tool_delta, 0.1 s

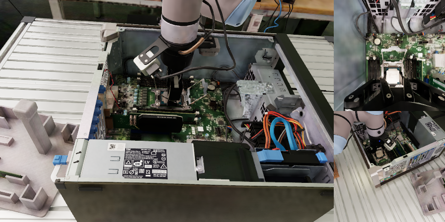R 49 458 477, 0 100 0, 2 0 -100, 44. Camera 492, 6 73 68, 100 -8 0

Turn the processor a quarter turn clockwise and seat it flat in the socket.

R500500500500500500465
